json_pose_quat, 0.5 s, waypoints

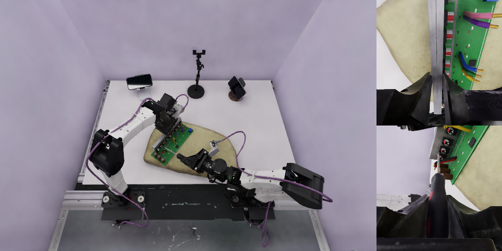R 148 12 136, 61 76 -22, 10 -35 -93, 27. L 308 111 113, 25 -18 -95, -58 -82 1, 16. Camera -157 3 970, 51 0 -86, 0 -100 0
{"right": {"position": [0.148, 0.012, 0.136], "rotation": [0.551, -0.769, 0.144, -0.291], "gripper": 0.027}, "left": {"position": [0.308, 0.111, 0.113], "rotation": [0.049, 0.941, -0.300, 0.146], "gripper": 0.016}}

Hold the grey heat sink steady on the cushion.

{"right": {"position": [0.153, 0.018, 0.141], "rotation": [0.612, -0.688, 0.379, -0.093], "gripper": 0.000}, "left": {"position": [0.288, 0.118, 0.093], "rotation": [0.042, 0.950, -0.295, 0.092], "gripper": 0.000}}
